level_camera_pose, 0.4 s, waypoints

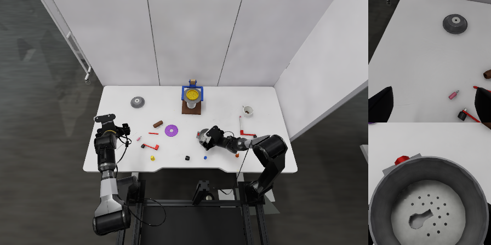R 139 1006 441, -50 71 49, 71 1 71, 91. L -316 796 394, -17 74 65, 97 1 24, 84. Camera 1043, 1 88 47, 100 -1 0
R535751360450571549571501571091 L421699349483574565597501524084

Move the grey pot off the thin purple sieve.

R535751360450571549571501571099
